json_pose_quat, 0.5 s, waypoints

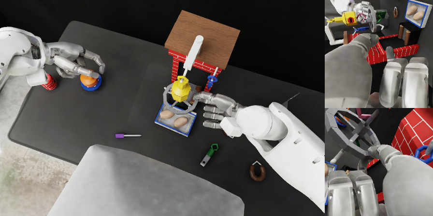R 469 -36 230, 10 99 -3, 2 2 100, 8, tips -41 -90 190, -40 -103 191, -22 -77 96, -3 -81 91, 17 -87 82. L 443 258 267, -29 -89 -35, 73 3 -69, 24, tips -41 86 193, -39 116 193, -17 82 97, 2 84 90, 22 86 82. Camera 197 -12 875, 30 9 -95, 28 -96 0
{"right": {"position": [0.469, -0.036, 0.230], "rotation": [0.029, 0.043, 0.715, 0.698], "gripper": 0.008, "thumb": [-0.041, -0.090, 0.190], "index": [-0.040, -0.103, 0.191], "middle": [-0.022, -0.077, 0.096], "ring": [-0.003, -0.081, 0.091], "little": [0.017, -0.087, 0.082]}, "left": {"position": [0.443, 0.258, 0.267], "rotation": [0.125, 0.416, 0.707, -0.558], "gripper": 0.024, "thumb": [-0.041, 0.086, 0.193], "index": [-0.039, 0.116, 0.193], "middle": [-0.017, 0.082, 0.097], "ring": [0.002, 0.084, 0.090], "little": [0.022, 0.086, 0.082]}}

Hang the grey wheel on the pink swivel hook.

{"right": {"position": [0.457, -0.034, 0.221], "rotation": [0.032, 0.042, 0.715, 0.697], "gripper": 0.000, "middle": [-0.022, -0.078, 0.096]}, "left": {"gripper": 0.027, "thumb": [-0.040, 0.087, 0.193], "index": [-0.039, 0.115, 0.192]}}
